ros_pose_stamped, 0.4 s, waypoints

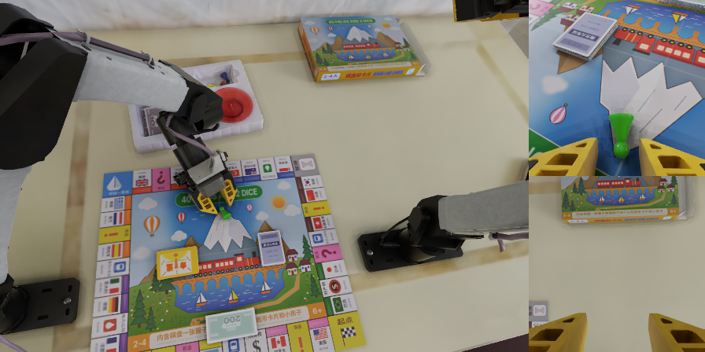R 277 -399 301, 46 -2 -89, -1 -100 1, 38. L 132 4 15, -75 -38 -55, -43 90 -3, 25. Camera -78 6 558, 43 -16 -89, -16 -98 10
right_pose: {position: {x: 0.2768, y: -0.3994, z: 0.3014}, orientation: {x: 0.972, y: -0.004, z: 0.236, w: 0.007}}
right_gripper: {position: 0.0384}
left_pose: {position: {x: 0.1324, y: 0.0038, z: 0.0152}, orientation: {x: 0.189, y: -0.860, z: 0.118, w: 0.460}}
left_gripper: {position: 0.0252}

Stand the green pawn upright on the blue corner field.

right_pose: {position: {x: 0.2768, y: -0.3994, z: 0.3015}, orientation: {x: 0.972, y: -0.004, z: 0.236, w: 0.007}}
right_gripper: {position: 0.0382}
left_pose: {position: {x: 0.1286, y: 0.0035, z: 0.0145}, orientation: {x: 0.204, y: -0.853, z: 0.108, w: 0.468}}
left_gripper: {position: 0.0238}
